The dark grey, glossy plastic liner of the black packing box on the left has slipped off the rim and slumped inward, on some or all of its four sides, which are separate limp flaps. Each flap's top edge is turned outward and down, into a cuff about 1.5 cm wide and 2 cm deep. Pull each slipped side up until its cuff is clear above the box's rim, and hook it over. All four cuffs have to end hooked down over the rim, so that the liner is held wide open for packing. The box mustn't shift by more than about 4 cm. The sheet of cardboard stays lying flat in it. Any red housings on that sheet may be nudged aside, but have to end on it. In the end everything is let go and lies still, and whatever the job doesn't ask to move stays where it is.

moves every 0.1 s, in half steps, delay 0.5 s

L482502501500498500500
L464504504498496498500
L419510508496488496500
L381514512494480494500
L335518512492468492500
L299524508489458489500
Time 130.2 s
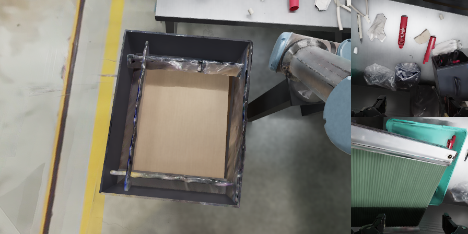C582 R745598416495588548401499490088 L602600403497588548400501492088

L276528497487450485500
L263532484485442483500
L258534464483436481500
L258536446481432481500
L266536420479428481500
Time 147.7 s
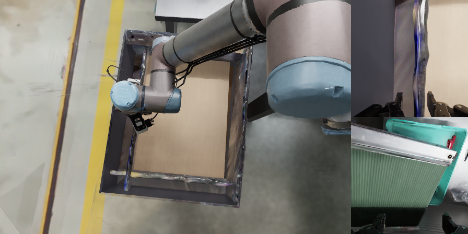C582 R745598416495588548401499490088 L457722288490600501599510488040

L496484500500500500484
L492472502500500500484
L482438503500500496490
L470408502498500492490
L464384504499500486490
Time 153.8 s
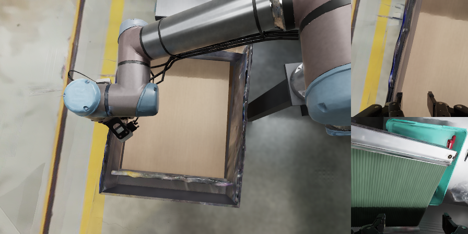C582 R745598416495588548401499490088 L455690272499600498597502522041

L647516333494378508500
L634534349496398506500
L600548389496430504500
L570558423498456504500
L540546454498476502500
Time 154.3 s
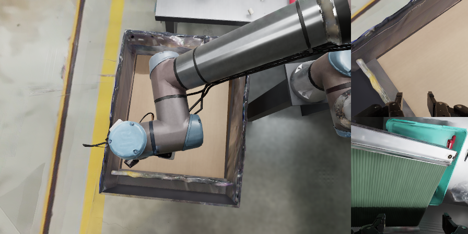C582 R745598416495588548401499490088 L478690245498600493554507584041

L523536475500490500500
L511520487
L506512494
L502506496
L502504498
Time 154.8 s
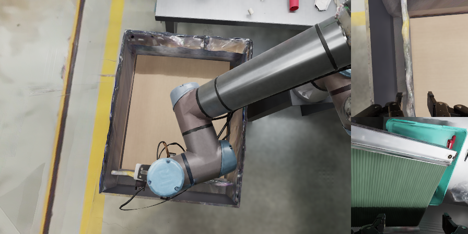C582 R745598416495588548401499490088 L494696226499599490514510598041

hold
hold
hold
hold
hold
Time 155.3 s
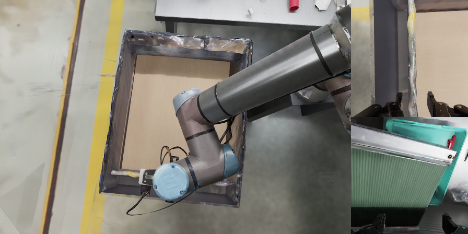C582 R745598416495588548401499490088 L495698225499599490512510599041

L500516500
L500534498
L498570496
L498598492
L499612490
L499616490
L501604490
L500592492
L500566494
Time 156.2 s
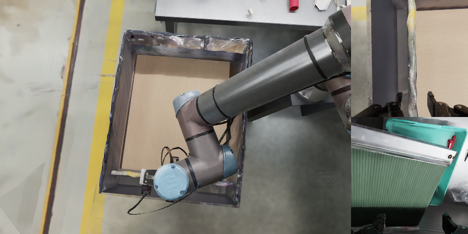C582 R745598416495588548401499490088 L495704224499599490512510599041

L500542496
L500524498
L500512500
L500506500
hold
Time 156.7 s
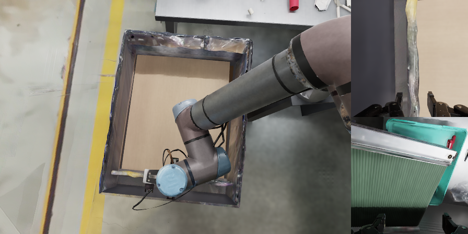C582 R745598416495588548401499490088 L495719223499599490512510599041

hold
hold
hold
hold
L500496500500500500460
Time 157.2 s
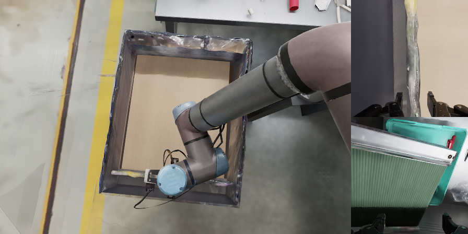C582 R745598416495588548401499490088 L495722223499599490512510599041

L500496500500500500460
L500496500500500500460
L500496500
L498496500500500502468
L498498500500500502480
L498486496500500500480
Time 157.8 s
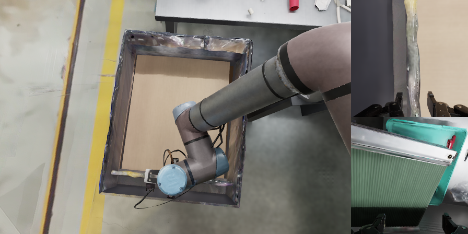C582 R745598416495588548401499490088 L495723223499599490512510599041

L498474492500500500480
L497440482504500500490
L495412472508500498490
L494386464514500499490
L494370458518500497490
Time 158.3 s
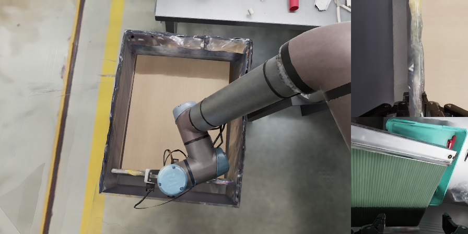C582 R745598416495588548401499490088 L495722223499599490512510599020

L492382454518500499490
L493398450514500499490
L491428443510500501490
L491452439
L491472439
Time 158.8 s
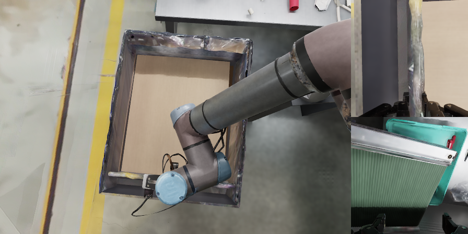C582 R745598416495588548401499490088 L495711219500600494512506599020

L491486441
L492496458
L494500470
L495502484
L496502492500500500482
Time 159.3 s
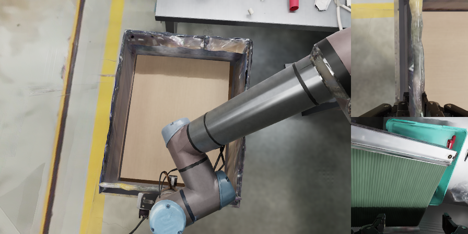C582 R745598416495588548401499490088 L494698211500600500512500599020

L498502498500500500483
L498502500500500500484
L498502502500500500484
L500502504500500500484
L500500504
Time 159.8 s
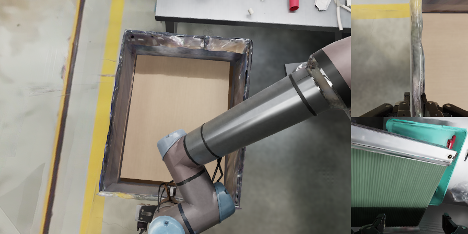C582 R745598416495588548401499490088 L493697206500600500512500599016

L500500504
L498506500
L498514498
L498520498
L498524498
L498522500
L498520502
L500520502
L500518502
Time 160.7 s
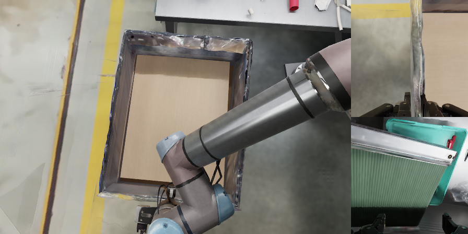C582 R745598416495588548401499490088 L493699205500600500512500599017

L500518502
L500518502
L500518504
L500518504
L500514504
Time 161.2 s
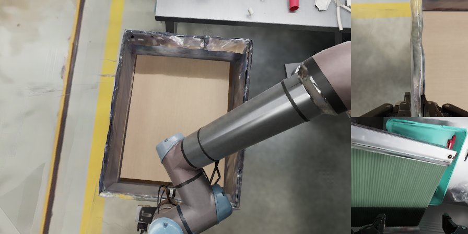C582 R745598416495588548401499490088 L493702204500600500512500599016

L500512504
L500508504
L500504502
L500504502
L500502504
